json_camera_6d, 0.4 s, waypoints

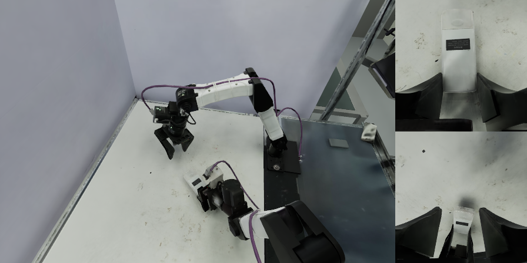R -83 78 896, -26 61 74, 73 -38 57, 61. L 28 234 865, -56 -24 80, 80 -42 43, 54. Camera 826, 1 -68 -73
{"right": {"position": [-0.083, 0.078, 0.896], "rotation": [-0.635, -0.691, 0.345, 0.726, -0.382, 0.572], "gripper": 0.061}, "left": {"position": [0.028, 0.234, 0.865], "rotation": [-0.230, -0.875, -0.425, 0.798, -0.419, 0.432], "gripper": 0.054}}

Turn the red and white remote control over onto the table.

{"right": {"position": [-0.048, 0.079, 0.917], "rotation": [-0.599, -0.684, 0.416, 0.796, -0.453, 0.402], "gripper": 0.060}, "left": {"position": [0.028, 0.230, 0.862], "rotation": [-0.232, -0.854, -0.466, 0.794, -0.443, 0.417], "gripper": 0.040}}
